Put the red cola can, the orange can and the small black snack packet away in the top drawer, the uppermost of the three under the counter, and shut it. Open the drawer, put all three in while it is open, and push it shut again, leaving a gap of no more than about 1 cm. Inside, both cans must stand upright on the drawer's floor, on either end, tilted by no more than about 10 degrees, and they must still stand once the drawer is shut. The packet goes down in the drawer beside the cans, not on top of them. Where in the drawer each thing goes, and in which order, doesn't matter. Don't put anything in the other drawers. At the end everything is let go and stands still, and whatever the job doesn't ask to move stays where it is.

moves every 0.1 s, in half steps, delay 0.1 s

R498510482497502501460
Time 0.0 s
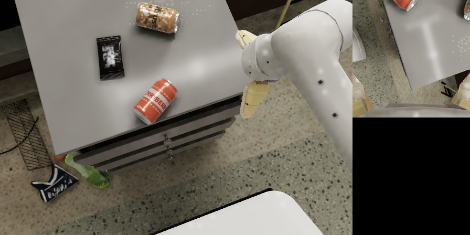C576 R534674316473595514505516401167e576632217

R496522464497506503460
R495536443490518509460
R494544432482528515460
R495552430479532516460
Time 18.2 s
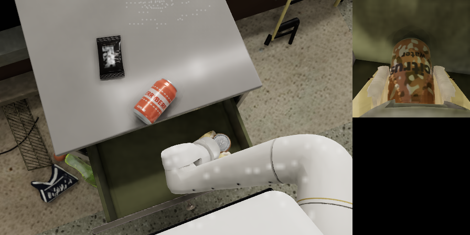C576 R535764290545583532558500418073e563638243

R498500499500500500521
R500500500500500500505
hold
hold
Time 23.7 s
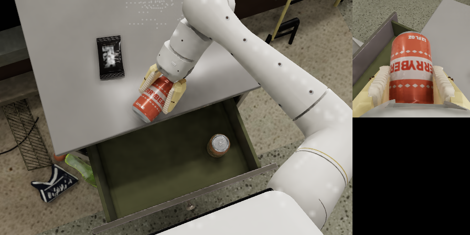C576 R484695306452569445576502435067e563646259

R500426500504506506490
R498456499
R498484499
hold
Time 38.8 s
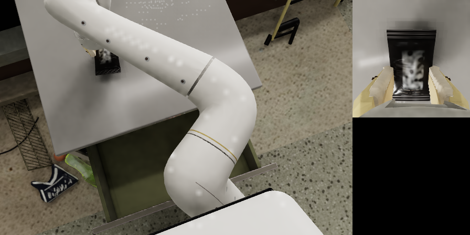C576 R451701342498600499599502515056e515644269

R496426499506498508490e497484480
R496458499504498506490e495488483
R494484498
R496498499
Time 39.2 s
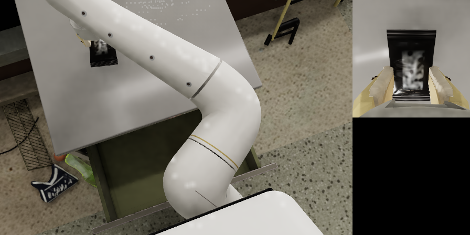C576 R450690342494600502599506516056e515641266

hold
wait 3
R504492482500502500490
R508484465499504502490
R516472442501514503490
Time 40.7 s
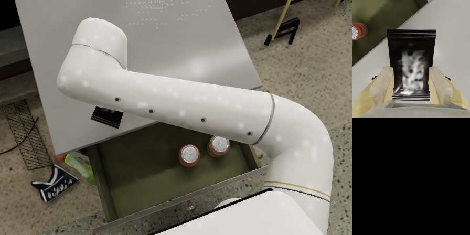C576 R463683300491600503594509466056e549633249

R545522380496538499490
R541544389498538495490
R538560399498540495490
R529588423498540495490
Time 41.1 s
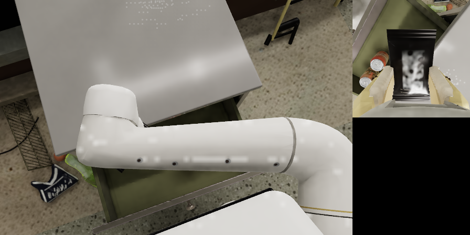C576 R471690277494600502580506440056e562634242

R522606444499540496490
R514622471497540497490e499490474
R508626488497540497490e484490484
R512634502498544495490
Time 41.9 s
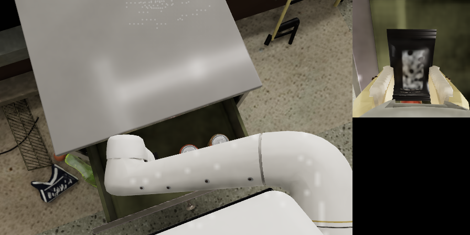C576 R474739267496600501530502405056e557632240

R508626501497536497490
R507612498497522497490
R508600496499508497490
R505580498
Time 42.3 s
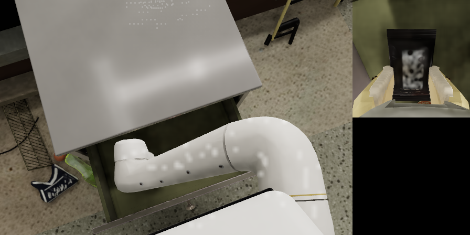C576 R474763268496600501509501400056e545633248

R505566498
R503546497
R503532497
R501516498
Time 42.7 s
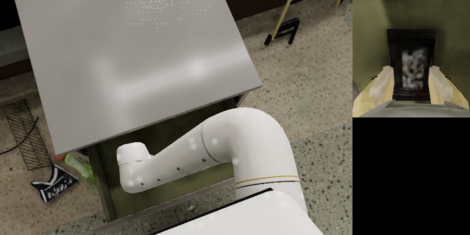C576 R475774268497600501509501400056e536634253

R501506498
hold
hold
R501502498500500500540
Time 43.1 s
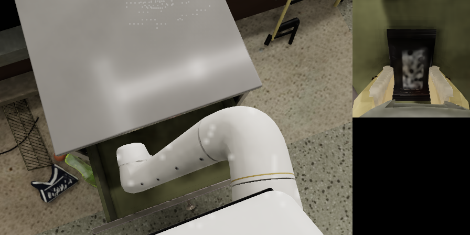C576 R475775267497600500509501400056e535635254

R501502498500500500540
R500500500500500500535
R500500500500500500516
hold
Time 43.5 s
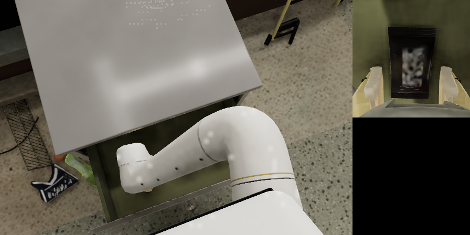C576 R475775267497600500509501400094e535635254

hold
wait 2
R502480501
R502458501
R506430502
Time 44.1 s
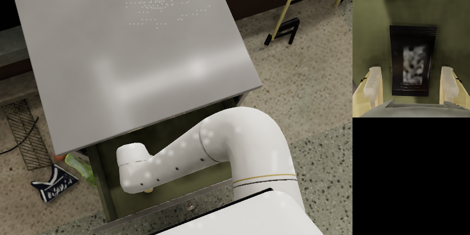C576 R475773267498600500509500400096e537634253

R510414501
R521402501501510503460
R530396498501518503460
R541402498501530503460
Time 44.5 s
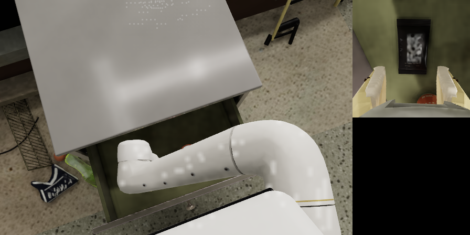C576 R479756266499600500505500400074e551632244

R544412495501542503460
R555424488501546503460
R563430484501544503463
R570440476502544501478
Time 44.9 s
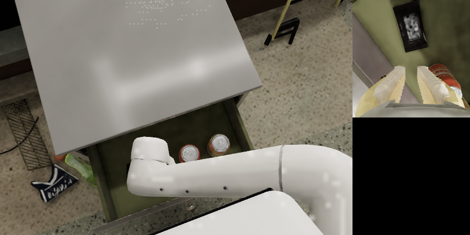C576 R489740264499600500476500403013e567632231

R574450471502544501495
R580462465502544501500
R584472462503546503500e561514382
R584482460504546501500e553516374
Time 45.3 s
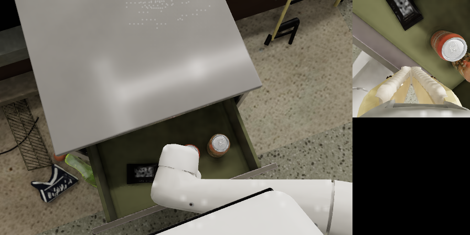C576 R504731257499600500447500415000e581635213

R587490459502546501500
R586504456502544501500
R584512455502546501500
R574532458502546501500
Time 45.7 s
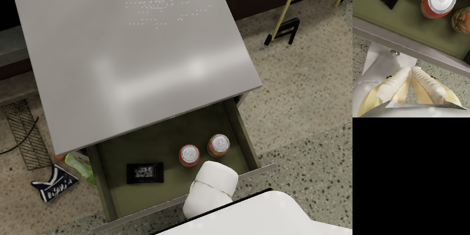C576 R521731248499600501423500436000e589638190

R566550464502546501500
R544574477501538498500
R525590490501530498500
R510586501499514497500e464474530
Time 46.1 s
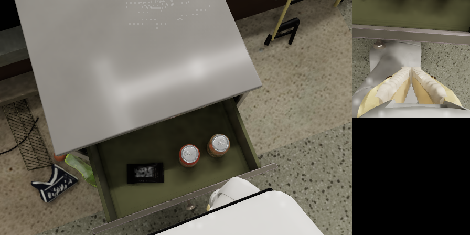C576 R532743242499600502408500462000e590640177

R502576511e462470552
R497550520
R495526526
R494510517
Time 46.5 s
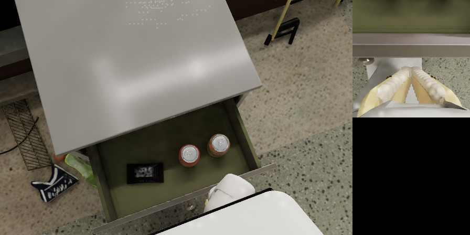C576 R532755245500600503406501466000e584636186

R494502504
hold
hold
hold
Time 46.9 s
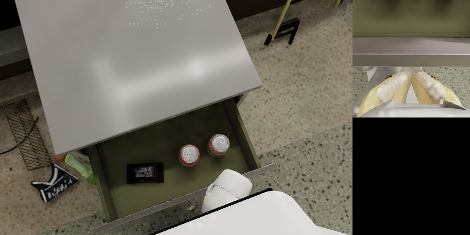C576 R531756246500600502406501465000e583635190

hold
R498500506
R495500513
R492500523
R489500526
R485502535504498501500
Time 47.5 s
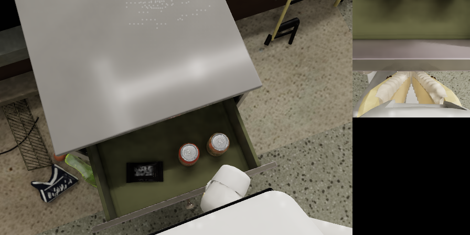C576 R530756249500600502406501466000e583634194

R482502538503500503500
R479500548511500506500
R478500551517500506500
R475500559521498507500
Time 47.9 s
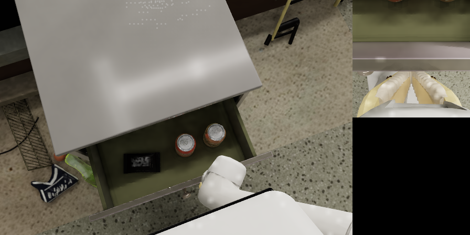C576 R527756258498600508406501466000e582634200

R474500563522498510500
R472498568526498511500
R473498569526500509500
R473500571525498509500
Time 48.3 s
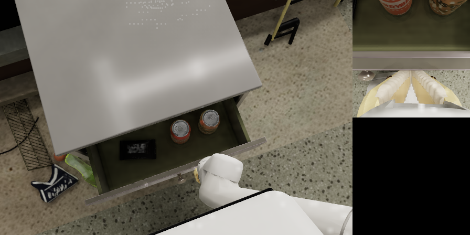C576 R522756272492596525406501466000e581633203

R472500568522498510500
R473500565513498507500e472490543
R474502561e465488556
R478504556
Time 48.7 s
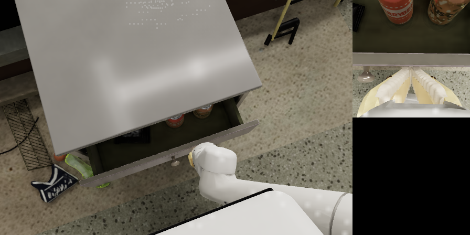C576 R517756286487592537406501465000e578632210

R480504550
R483502543
R484502539
R486502533
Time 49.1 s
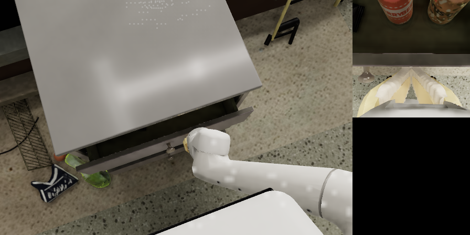C576 R513756296487592537406500466000e573631220

R486502529
R488500521
R491500518
R494500511
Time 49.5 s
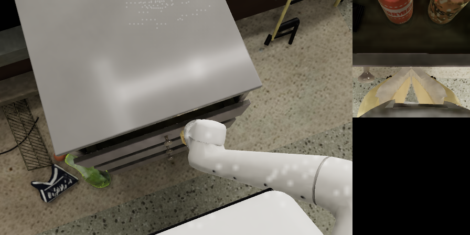C576 R511756301487592537406500466000e570631226

R496500505
hold
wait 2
R504496482
R510494465
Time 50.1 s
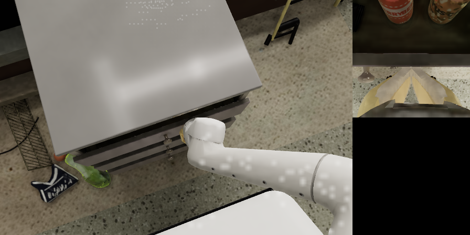C576 R511756301486592536406500465000e570631225

R522486449
R528476440
R529466442503502499540
R525460447503502499540
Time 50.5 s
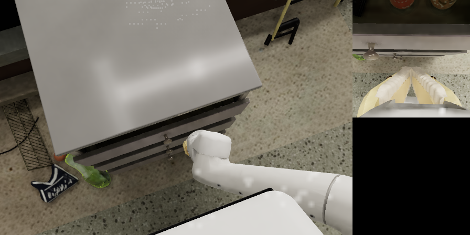C576 R514753291486592536406500465005e575632215

R519464458502500501540
R517470470502500501540e515504433
R512484485503502499540e503500461
R508494494500504500526
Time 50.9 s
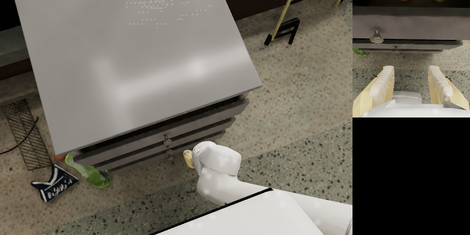C576 R517747283486592537406500465064e580633202

R505500498500502500511
R504500499
R504502499
R504502499
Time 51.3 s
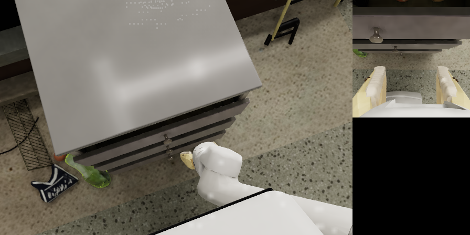C576 R517746283486592537406500466083e580633201

R505502498
R505502498
R505500498
R503500499
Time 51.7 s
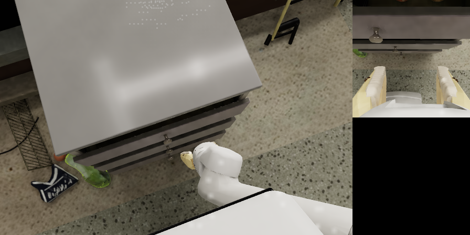C576 R517747283486592537406500466083e580633201

hold
hold
hold
hold
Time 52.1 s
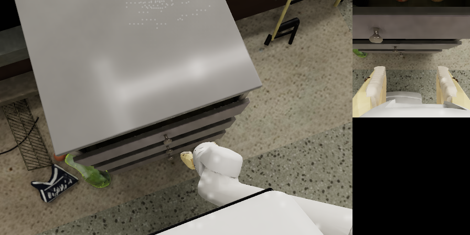C576 R517747283486592537406500466083e580633201

hold
hold
hold
hold
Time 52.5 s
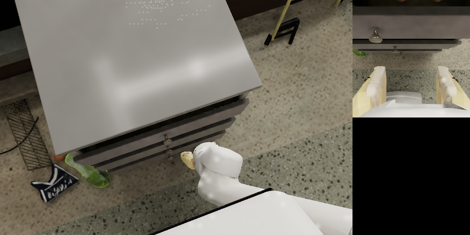C576 R517747283487592537406500466083e580633201

done
